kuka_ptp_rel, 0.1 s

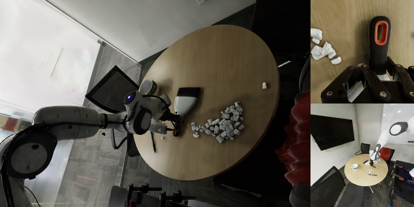R joints -4 52 -2 -113 5 164 2, 566 -65 21, 0 0 -100, 23 97 0, 39. Camera 291 -615 741, 37 67 -64, 12 -72 -68

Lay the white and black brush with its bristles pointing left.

PTP_REL {A1 0.08, A2 -1.17, A3 -0.08, A4 -0.62, A5 -0.04, A6 -0.53, A7 0.05}
GRIP(0.4)
